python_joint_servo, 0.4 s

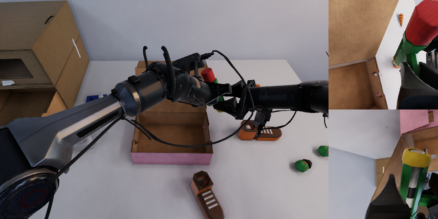R joints -3 98 -61 82 55 66, 406 -132 158, 43 76 -48, -87 49 0, 53. L joints -48 110 -96 -6 33 -32, 384 -95 189, 46 -57 -69, -27 -82 50, 17. Camera 10 31 575, 65 1 -76, -1 -100 -1
right.servo_j([-0.059, 1.710, -1.070, 1.438, 0.962, 1.144])
right.gripper.move(0.053)
left.servo_j([-0.839, 1.920, -1.671, -0.108, 0.571, -0.562])
left.gripper.move(0.017)

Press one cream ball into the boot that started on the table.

right.servo_j([-0.228, 1.598, -1.003, 1.351, 1.069, 1.186])
right.gripper.move(0.054)
left.servo_j([-0.834, 1.816, -1.532, -0.034, 0.532, -0.624])
left.gripper.move(0.002)
